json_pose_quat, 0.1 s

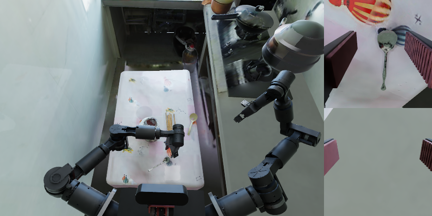R 443 -433 405, 25 -1 -97, 61 -77 17, 86. L 324 -41 95, -2 9 -100, -84 -55 -3, 57. Camera -117 -5 1370, 53 2 -85, 3 -100 0
{"right": {"position": [0.443, -0.433, 0.405], "rotation": [0.048, 0.934, 0.333, 0.119], "gripper": 0.086}, "left": {"position": [0.324, -0.041, 0.095], "rotation": [0.034, -0.879, 0.474, 0.032], "gripper": 0.057}}

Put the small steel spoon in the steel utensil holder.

{"left": {"position": [0.314, -0.047, 0.072], "rotation": [0.035, -0.871, 0.486, 0.059], "gripper": 0.056}}
